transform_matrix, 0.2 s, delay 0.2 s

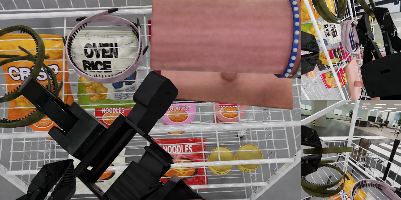R 514 195 135, 68 65 -33, -7 -39 -92, 12. L 410 149 37, 82 -46 -34, -49 -87 0, 0. Camera 230 19 772, 37 -1 -93, -2 -100 0
right matrix: 0.728 -0.067 0.682 0.514 -0.648 -0.390 0.654 0.195 0.222 -0.919 -0.327 0.135; gripper: 0.012
left matrix: 0.298 -0.487 0.821 0.410 -0.164 -0.873 -0.459 0.149 0.941 0.002 -0.340 0.037; gripper: 0.000

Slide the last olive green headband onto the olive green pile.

right matrix: 0.734 -0.128 0.667 0.515 -0.670 -0.291 0.682 0.193 0.107 -0.948 -0.300 0.117; gripper: 0.000
left matrix: 0.298 -0.486 0.822 0.410 -0.166 -0.874 -0.457 0.150 0.940 0.000 -0.341 0.037
